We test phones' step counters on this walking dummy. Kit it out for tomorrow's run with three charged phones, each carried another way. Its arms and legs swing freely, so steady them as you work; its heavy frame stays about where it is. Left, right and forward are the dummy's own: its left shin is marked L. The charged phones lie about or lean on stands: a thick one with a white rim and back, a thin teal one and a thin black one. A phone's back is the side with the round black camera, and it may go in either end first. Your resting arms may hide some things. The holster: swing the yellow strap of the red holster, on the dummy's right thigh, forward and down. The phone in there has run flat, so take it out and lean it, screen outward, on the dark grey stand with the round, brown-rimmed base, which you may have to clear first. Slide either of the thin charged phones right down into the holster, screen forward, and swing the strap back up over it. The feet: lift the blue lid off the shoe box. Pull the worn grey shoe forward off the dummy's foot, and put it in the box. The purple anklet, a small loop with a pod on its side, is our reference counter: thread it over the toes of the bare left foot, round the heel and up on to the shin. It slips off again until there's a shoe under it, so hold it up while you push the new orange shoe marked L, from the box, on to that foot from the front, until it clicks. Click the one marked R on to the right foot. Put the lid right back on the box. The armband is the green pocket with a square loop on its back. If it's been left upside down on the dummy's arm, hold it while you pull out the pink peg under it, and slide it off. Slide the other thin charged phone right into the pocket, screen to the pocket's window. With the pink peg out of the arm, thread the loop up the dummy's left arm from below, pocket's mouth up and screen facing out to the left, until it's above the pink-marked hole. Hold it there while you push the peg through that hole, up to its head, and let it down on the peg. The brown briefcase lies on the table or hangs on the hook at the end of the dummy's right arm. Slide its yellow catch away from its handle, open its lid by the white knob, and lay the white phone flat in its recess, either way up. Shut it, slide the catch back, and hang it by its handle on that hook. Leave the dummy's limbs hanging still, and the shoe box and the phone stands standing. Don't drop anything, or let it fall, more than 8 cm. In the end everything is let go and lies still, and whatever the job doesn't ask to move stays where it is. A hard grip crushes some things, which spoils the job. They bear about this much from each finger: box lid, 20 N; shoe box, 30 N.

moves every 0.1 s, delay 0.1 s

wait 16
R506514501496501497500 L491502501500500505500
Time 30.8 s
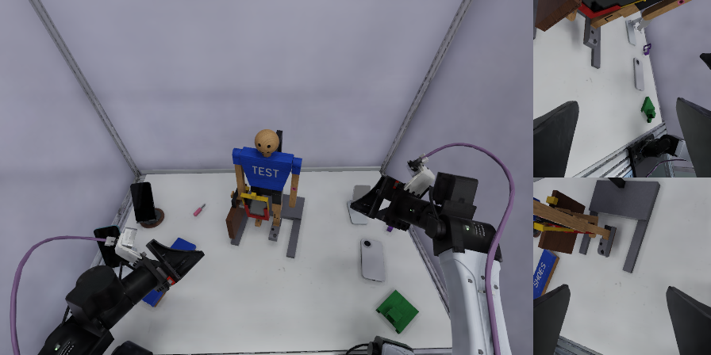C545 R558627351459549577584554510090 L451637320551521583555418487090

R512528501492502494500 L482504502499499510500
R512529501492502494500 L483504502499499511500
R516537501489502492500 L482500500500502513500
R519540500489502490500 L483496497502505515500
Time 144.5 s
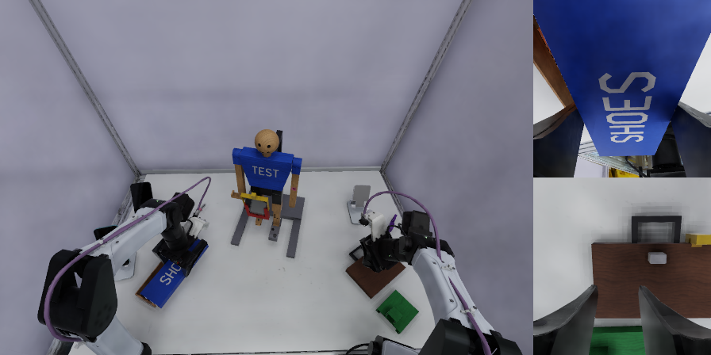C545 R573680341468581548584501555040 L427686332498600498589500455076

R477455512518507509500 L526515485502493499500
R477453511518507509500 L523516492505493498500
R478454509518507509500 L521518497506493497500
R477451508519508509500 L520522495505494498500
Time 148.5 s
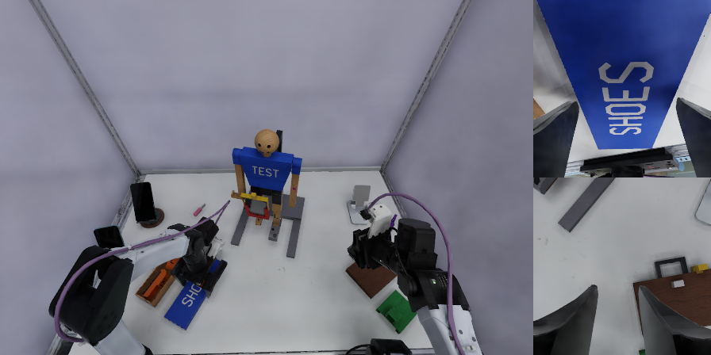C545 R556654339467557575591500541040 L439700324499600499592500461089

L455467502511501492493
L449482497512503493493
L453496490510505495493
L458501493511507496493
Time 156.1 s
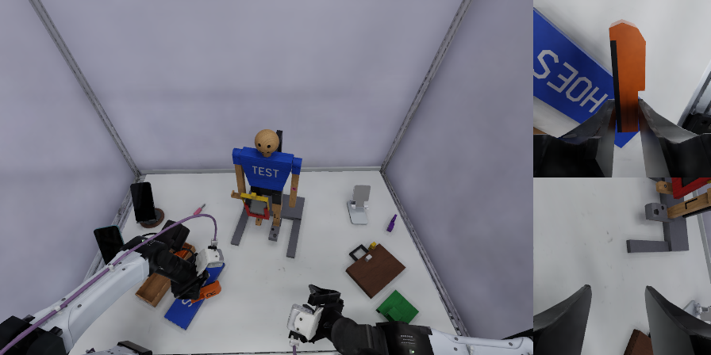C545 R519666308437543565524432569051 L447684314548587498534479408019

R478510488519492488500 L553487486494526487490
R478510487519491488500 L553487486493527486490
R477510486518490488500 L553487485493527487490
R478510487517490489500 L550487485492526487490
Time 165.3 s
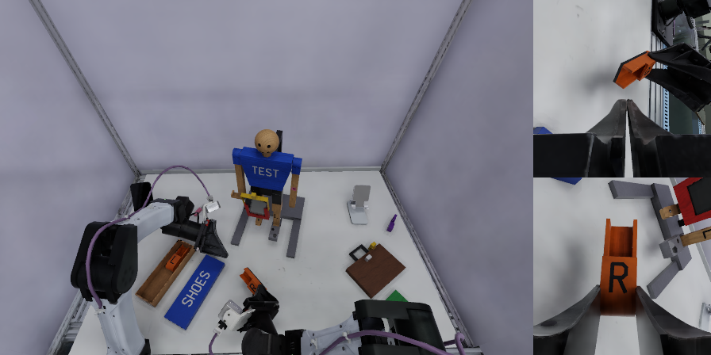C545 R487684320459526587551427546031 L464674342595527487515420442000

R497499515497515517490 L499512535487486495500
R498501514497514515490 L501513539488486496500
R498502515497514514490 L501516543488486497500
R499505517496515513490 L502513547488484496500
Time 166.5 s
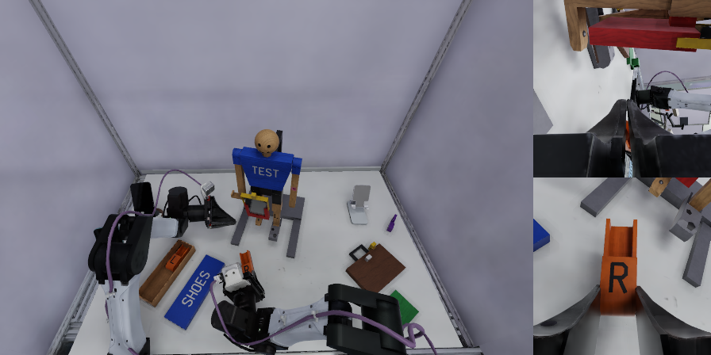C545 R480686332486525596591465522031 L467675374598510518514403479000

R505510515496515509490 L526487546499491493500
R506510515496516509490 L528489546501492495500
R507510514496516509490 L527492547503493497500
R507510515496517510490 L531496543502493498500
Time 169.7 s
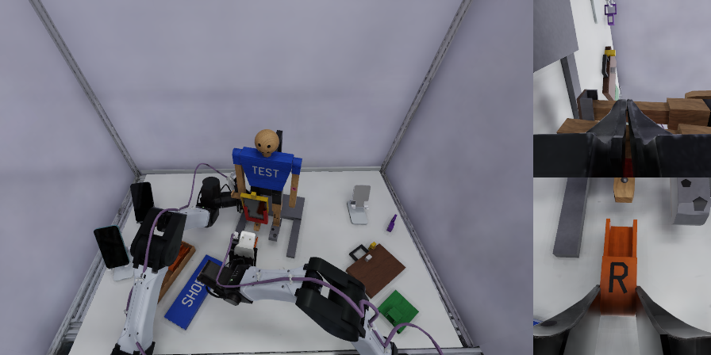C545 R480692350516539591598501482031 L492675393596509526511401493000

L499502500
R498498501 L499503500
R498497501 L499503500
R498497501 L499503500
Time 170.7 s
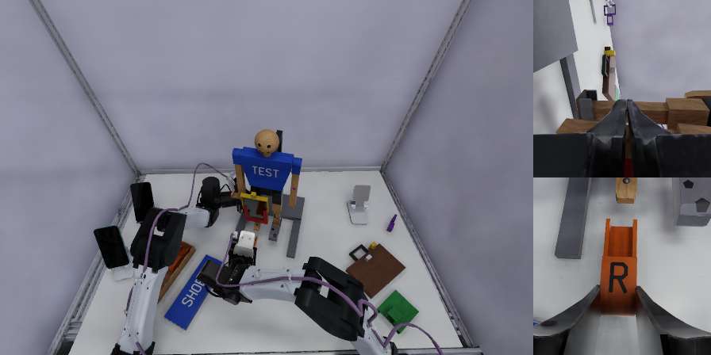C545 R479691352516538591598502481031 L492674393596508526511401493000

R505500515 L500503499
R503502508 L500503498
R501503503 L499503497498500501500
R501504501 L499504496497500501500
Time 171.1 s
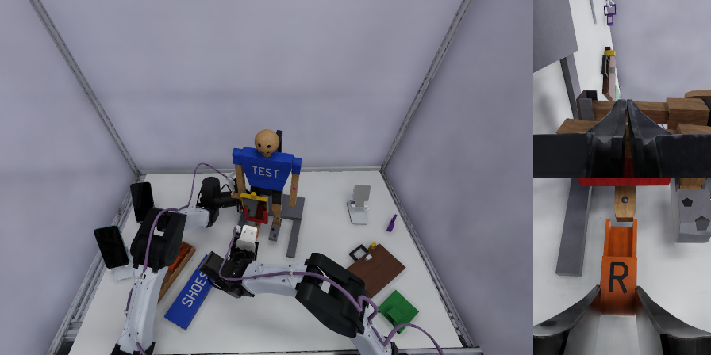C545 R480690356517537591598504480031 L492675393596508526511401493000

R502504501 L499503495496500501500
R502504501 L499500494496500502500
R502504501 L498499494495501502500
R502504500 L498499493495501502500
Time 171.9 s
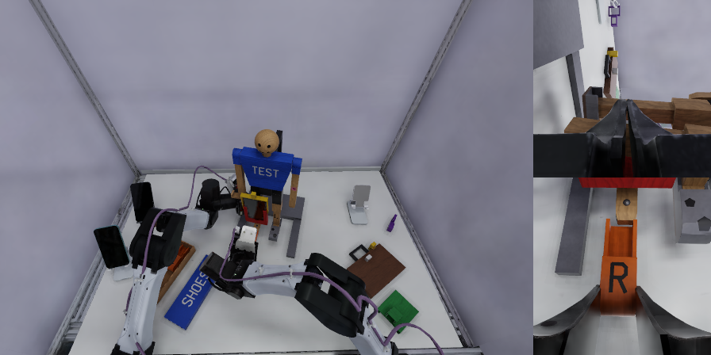C545 R480691356517536592598503481031 L491677392595510528512401497000

R504498510500500499490 L500498492496503501500
R505496514 L500498492497503501500
R506495518501501500490 L501497492498504500500
R506493522 L502498491499504500500
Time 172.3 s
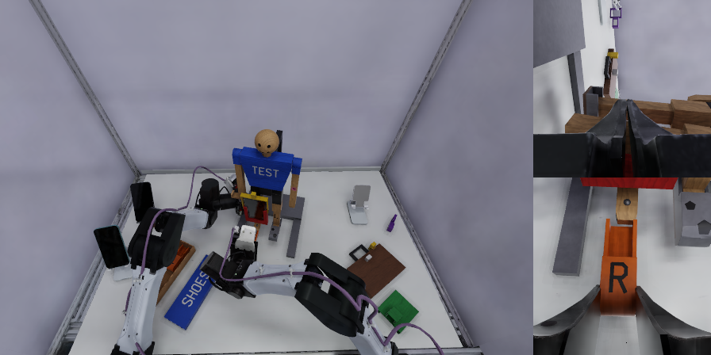C545 R480691357516537592598500482031 L490676393595512530513401499000

R507492524503502502490 L504499490500505500500
R507491526504502502490 L505500489500506500500
R507491527506503503490 L506501488499507499500
R507490529507503503490 L507502486499508499500
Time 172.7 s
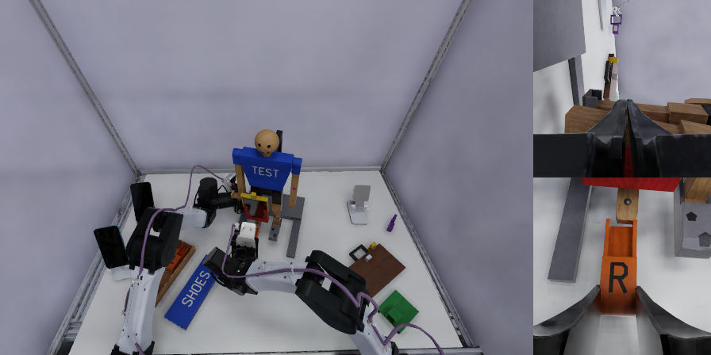C545 R481691359516537592599497484031 L489675394594512533513401499000

R508490531508504504490 L508503484498508499500
R508489533509504505490 L509504482497509499500
R508488534509505505490 L509505479496510500500
R508487536509505506490 L510507476494511500500
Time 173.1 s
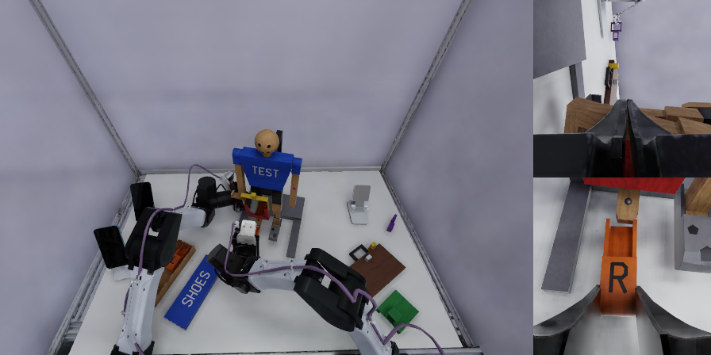C545 R482692363515534593599495486031 L488674396592512536514401498000

R509487537508505506490 L511509472493512500500
R509486538508505506490 L512511468491513500500
R510485538508504507490 L514514465490515500500
R510485538508504507490 L515517462488516500500
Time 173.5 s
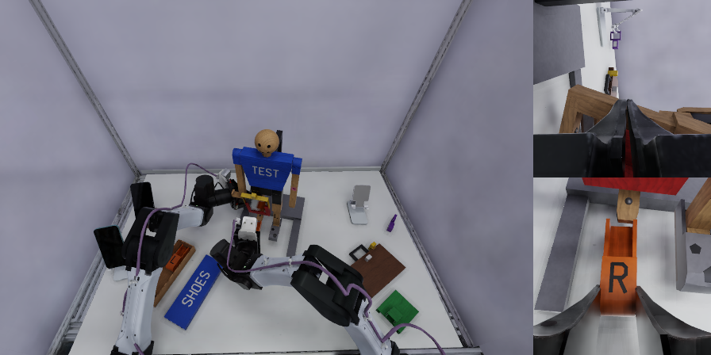C545 R483693369516531594599495485031 L486673397591512539514401498000

R508485531507503505490 L519516467490514500500
R507485530507503506490 L519517465490515500500
R506485528506504508490 L520518464490516500500
R506485525506504509490 L520519463489516500500
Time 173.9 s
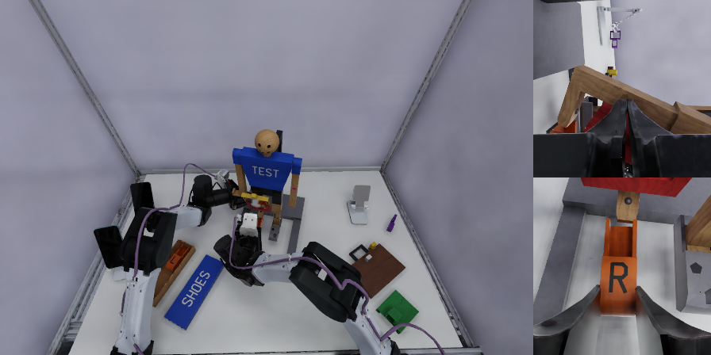C545 R484693372517529594599493485031 L485672398591512540514401499000

R505485523505504509490 L521519462489517500500
R505485523505504509490 L521520462489517500500
R504485520504504510490 L521519464491517500500
R503484517503504510490 L522518466492517500500
R503484515502504510490 L522518467493517499500
R502484512501504510490 L523518468494517499500
R502484509499504510490 L523517470495517499500
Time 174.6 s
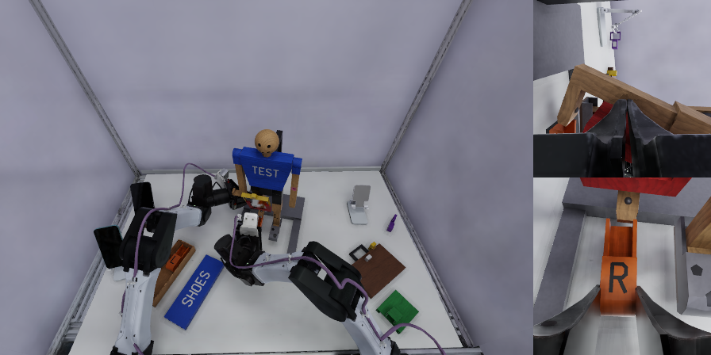C545 R484693372517528594599494484031 L484672398590512541514401499000

R501484506498503509490 L523517471496517499500
R501484505498503508490 L524516472497517499500
R501482506499502507490 L524516473497516499500
R501479508501503508490 L523516475497515499500
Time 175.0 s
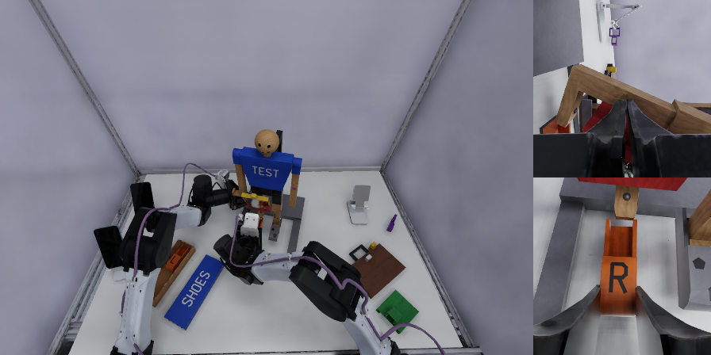C545 R485694372518532593598494483031 L485672396592512537514401499000

R497476508502502508490 L521515484499510499500
R497477505503502507490 L522514487500508499500
R497477504503501506490 L522513488501507499500
R497478504503501506490 L522513489501507499500
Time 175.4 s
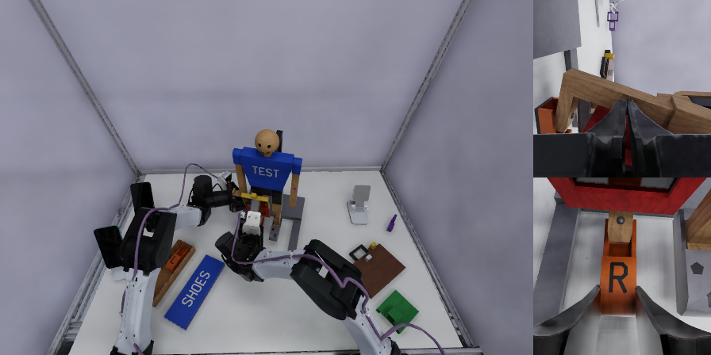C545 R485694373518533593598496482031 L485672393594513532513401501000

R497480503502501505490 L522513490501506499500
R497485502502501504490 L522513490501506499500
R497492501 L522513491501506499500
R497492501 L522513491501506499500
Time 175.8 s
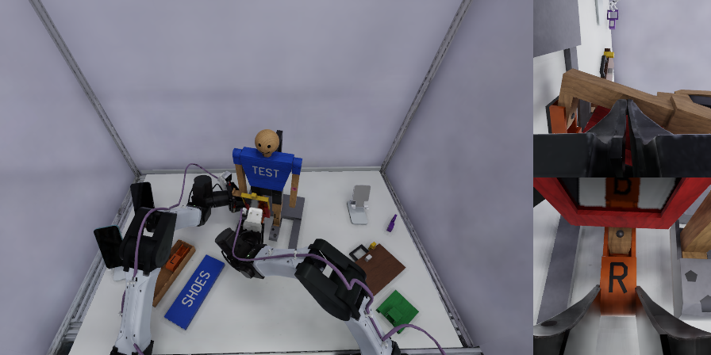C545 R485691373518534592598499481031 L485673393594513531513401501000

R497492501 L523513491501506499500
R497492501 L523513491501506499500
R497493501 L522513491501506499500
R497493501 L523513491501506499500
R497493501 L522513491501506499500
R497493501 L522513491501506499500
R498493501 L523513491501506499500
R498493501 L522513491501506499500
R499493502 L522513491501506499500
R499493502 L523513491501506499500
R499493502 L523513491501506499500
R499494502 L523512491502506499500
R499494502 L522513491501506499500
R499494502 L522513491501506499500
R499494502 L522513491501506499500
R499494502 L522513491501506499500
R498494501 L523513491501506499500
R498494501 L522513491501506499500
R499494502 L522513491501506499500
R499495502 L522513491501506499500
R499495502 L522513491501506499500
R498495501 L522513491501506499500
R499495502 L522513491501506499500
R499495502 L522513491501506499500
R499496502 L523513491501506499500
R498496501 L522513491501506499500
R498496501 L522512491502506499500
R499496502 L522513491501506499500
R499496502 L522513491501506499500
R499496502 L522513491501506499500
R500500500500500500490 L500500500500500500500
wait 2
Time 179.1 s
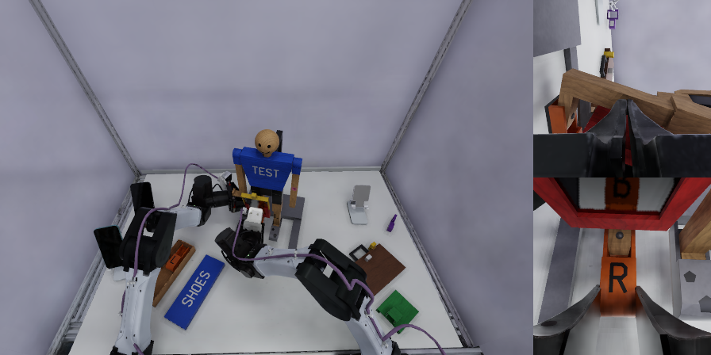C545 R485690373518534592598500481031 L485673393594513530513401502000

L502500501
L502500501
hold
L501500500
L500500500500500500500
hold
hold
hold
hold
hold
hold
R500500500
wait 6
L491499498
L483498496
L476497495501500500500
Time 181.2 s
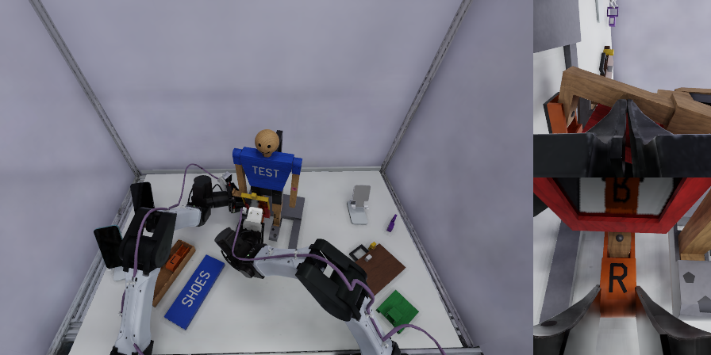C545 R485690373518533593598500481031 L485673392595513530513401503000

L471497495503501500500
L481497504509502498500
R500502500 L491499513515503497500
R497504491500500501490 L499500521519502496500
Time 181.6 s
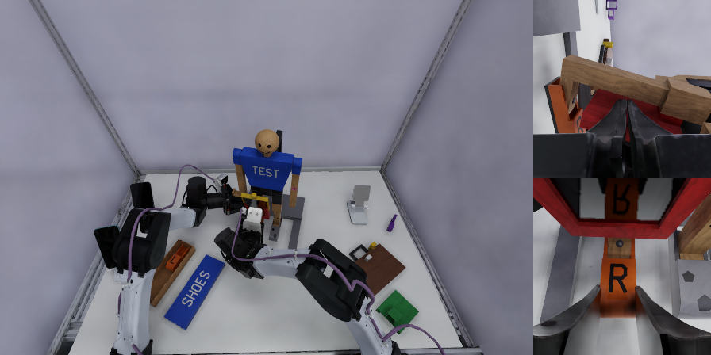C545 R485690373518533593598500481031 L480672389595512527512401501000

R494505481501500501490 L502502528521501496500
R492507472 L500505527517498497500
R492509465503501501490 L498504523512495498500
R491509459501500501490 L495502520509494499500
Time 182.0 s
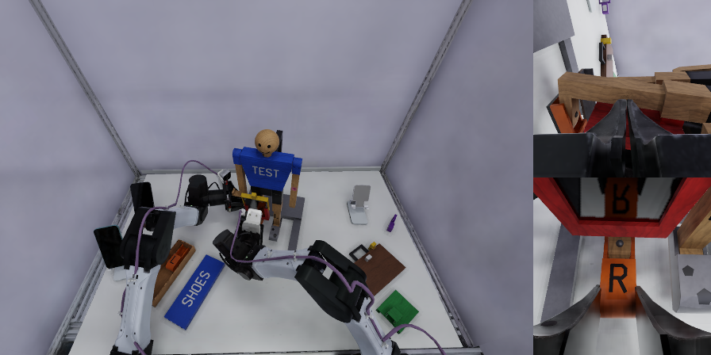C545 R484689371519532593598500480031 L482671391598506521508401488000

R490510456500500502490 L494502521507493499500
R490511454497499503490 L494503521506492499500
R489513454495499503490 L494504522506492499500
R492514464495499503490 L494505520504492500500
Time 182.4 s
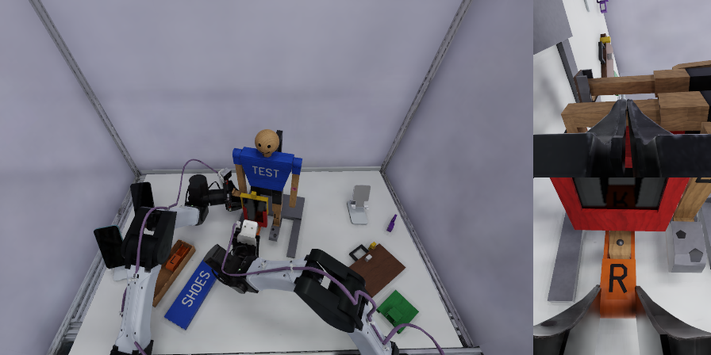C545 R482688361520529593598500479031 L482671391598504520507402484000

R492517467493499502490 L496504516502493500500
R493519470493499502490 L495502512501494500500
R492521469492498501490 L495500509501496500500
R493522470493498501490 L496499506
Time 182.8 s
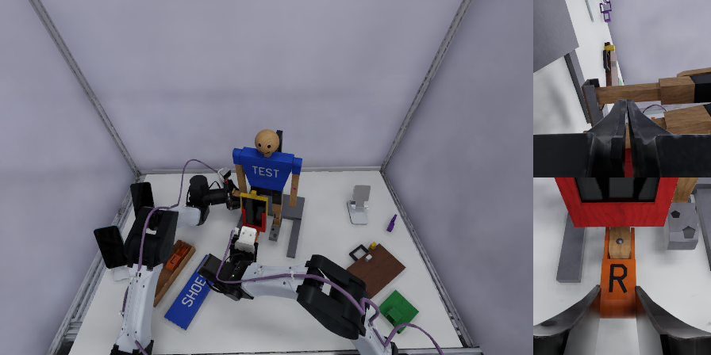C545 R481686355520531593597503478031 L482672394597503524508402482000

R494523475493498500490 L496500503
R495524480493498500490 L498501500
R497525486493497499490 L500502499
R498525491494497499490 L501502498
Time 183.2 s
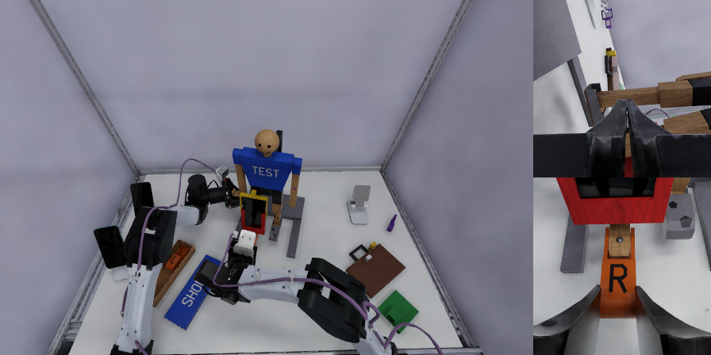C545 R480686352520532593597504477031 L481672396596503526508402481000

R499525494494497498490 L501502498
R499525496494497498490 L501502498
R500525499494497499490 L501501498
R501524501494497499490 L501501499
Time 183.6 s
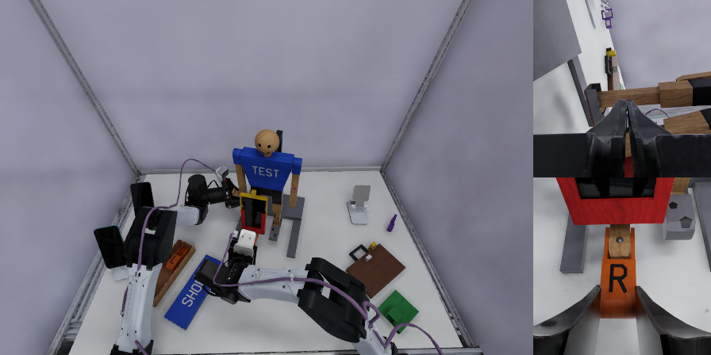C545 R480686352520532593597504477031 L481672396596503526508402481000

R500524499494497499490 L501501499
R499524496495497499490
R499523493495497499490
R498523492495497499490
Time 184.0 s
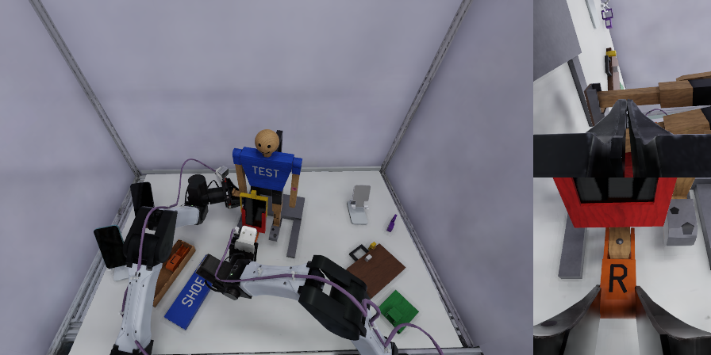C545 R480686354520533592597504477031 L481672396596503526508402481000

R498523492495497499490
R498524491495497499490
R499523492495497499490
R498523491495497499490
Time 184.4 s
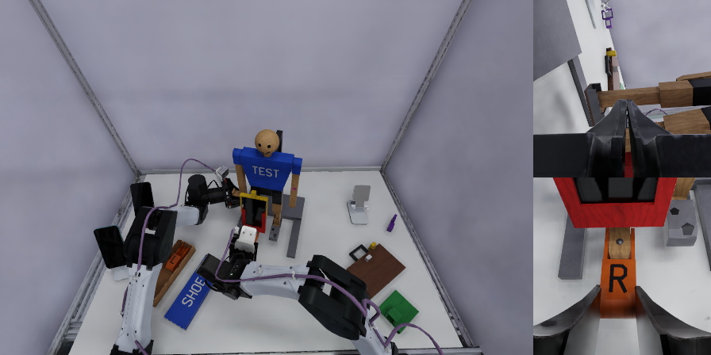C545 R480686354520533592597504477031 L481672396596503526508402481000

R498523491495497499490
R498523491495497499490
R498523491495497499490
R498523491495497499490
R498523491495497499490
R498523491495497499490
R500500500500500500490
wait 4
R499502499
R499503499
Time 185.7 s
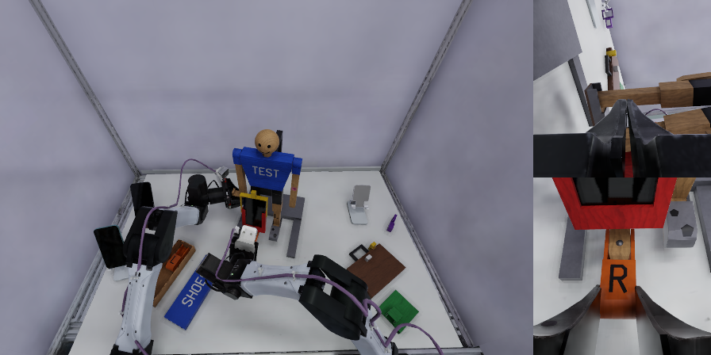C545 R481686354520533592597504477031 L481672396596503526508402482000

R499503499
R499502499
R500502499
R500502499
R500502499
R500502499
R500502499
R500502499
R500502499
R500502500
R500502500
R500502499
R500502499
R500502500
R500502500
R500502500
hold
R500502500
R500500500
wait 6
L505503495495500501500
L511506490490500503500
L517510484483500504500
L523512477478500506500
L524510474477500506500
L522503475478500506500
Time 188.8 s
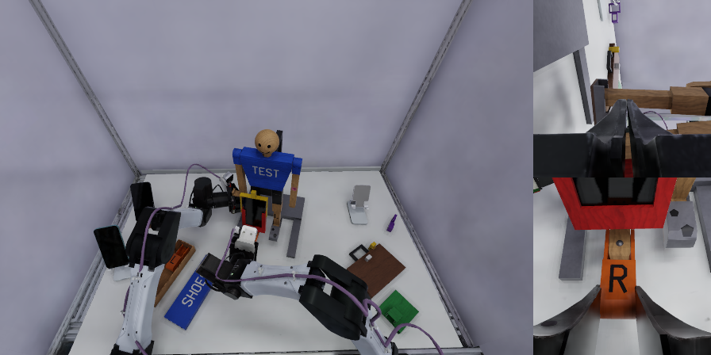C545 R481686354520533592597504477031 L485678393596511525512401497000

L512492477485499504500
L503486477489499502500
R500499499496499499490 L498485482493498501500
R500498499493498499490 L498483489496499500500
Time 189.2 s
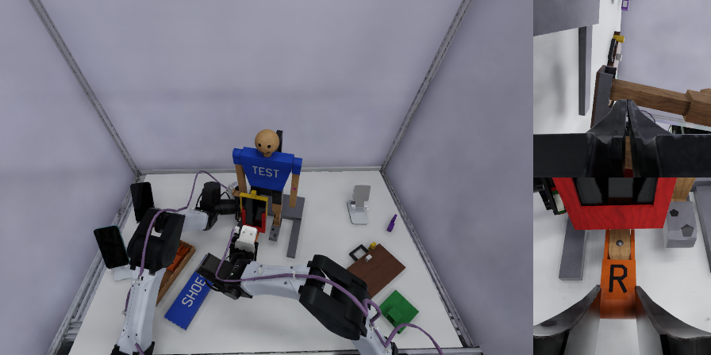C545 R481686354520533592597504477031 L490681386596519522517402512000

R499497495493498499490 L499484494
R498498491493498499490 L498484495
R497498486494498499490 L499484495
R496499482495498500490 L499484495
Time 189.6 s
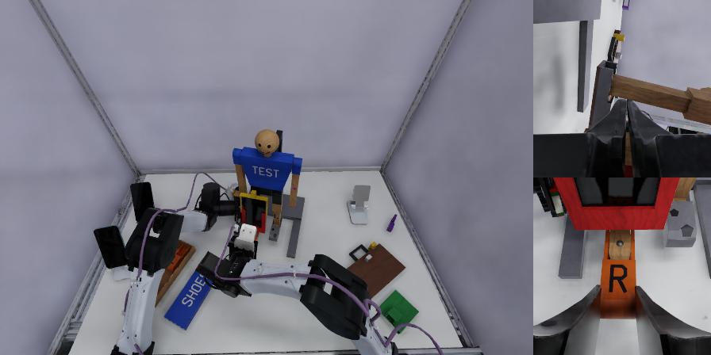C545 R480685354520535591597502478031 L490681385595520522517403514000

R494499473496498500490 L499484496
R493500467496499500490 L499489497
R492507464498499499490 L500496498
R492515464500499498490 L500503498
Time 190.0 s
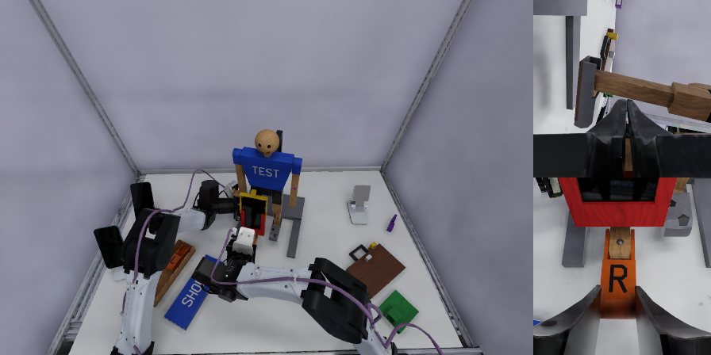C545 R479683349520536591598502478031 L490676385595519523516402514000

R494529471504500498490 L500505499
R495543478506500496490 L500505500
R496553485505500496490 L500504500
R497561488502500496490 L500504500
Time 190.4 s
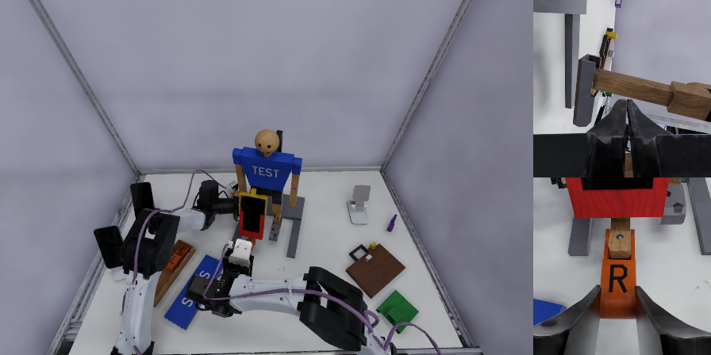C545 R478682343520528594597504478031 L490676384595519523516402515000

R497561488497499497490 L500504500
R497561485494497497490 L500504500
R498558483491496496490 L500504500
R498556482489496496490 L500503500
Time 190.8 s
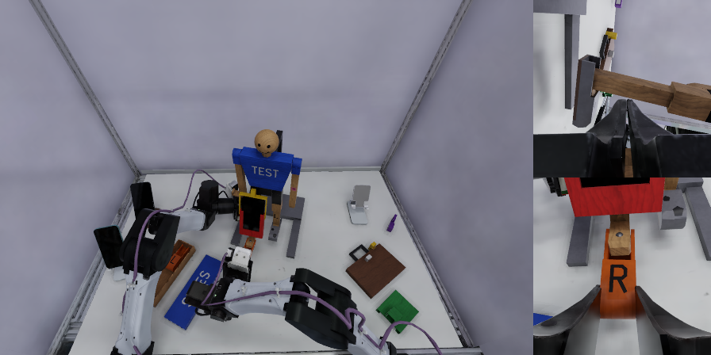C545 R478685345523518596597508475031 L490676384595519523516402515000

R498555481487496495490 L501502504503500499500
R499554481487496494490 L502501508506500498500
R499554481486495494490 L504499512510500497500
R499554480486495494490 L505498516512500497500
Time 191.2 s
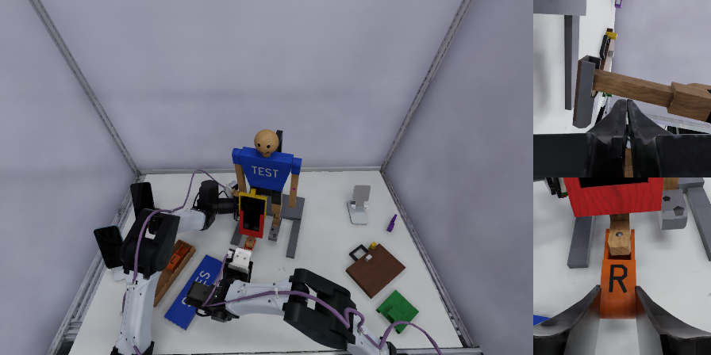C545 R477685345523517596597509475031 L490677385596518523516402514000

R499554480486495494490 L504495515511500497500
R499554480486495494515 L504491516512500497500
R499554480486495494515 L504489515513500497500
R499554480486495494514 L505491516513500497500
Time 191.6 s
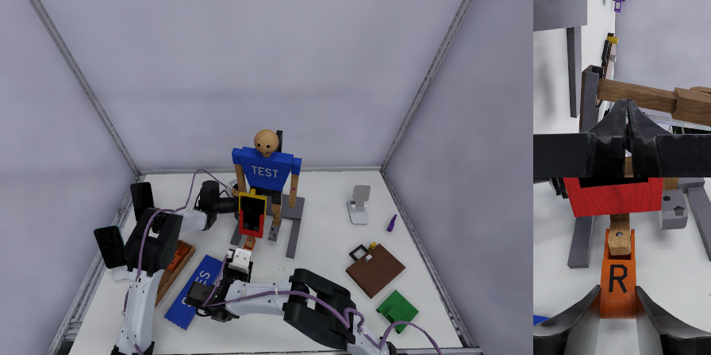C545 R477685345522517596596511476037 L491677387596516524514401508000

R505555481485496490500 L504493516513500497500
R507554482485496490500 L504493515513500497500
R507548485486497490500 L504493515514500497500
R510537489487498491500 L503493512512500497500
